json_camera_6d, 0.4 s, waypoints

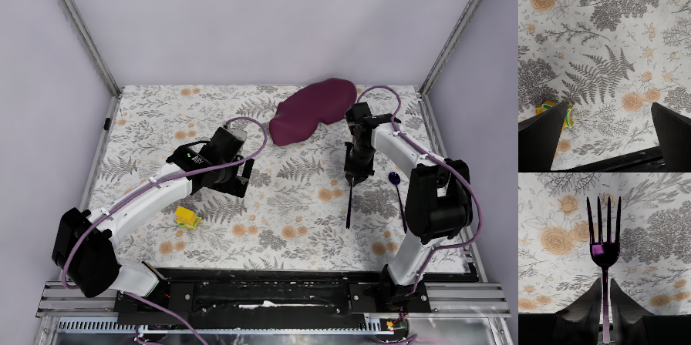R 272 24 1005, 6 38 92, 98 16 -13, 7. L -87 30 923, 17 -1 98, 94 29 -16, 83. Camera 969, -1 -51 -86
{"right": {"position": [0.272, 0.024, 1.005], "rotation": [0.199, -0.910, 0.365, 0.978, 0.161, -0.132], "gripper": 0.007}, "left": {"position": [-0.087, 0.030, 0.923], "rotation": [0.281, -0.958, -0.060, 0.944, 0.287, -0.164], "gripper": 0.083}}

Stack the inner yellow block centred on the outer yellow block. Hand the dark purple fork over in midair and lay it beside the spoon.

{"right": {"position": [0.338, 0.041, 1.045], "rotation": [-0.009, -0.929, 0.370, 1.000, -0.011, -0.005], "gripper": 0.000}, "left": {"position": [-0.094, 0.029, 0.929], "rotation": [0.294, -0.956, -0.019, 0.939, 0.293, -0.182], "gripper": 0.084}}
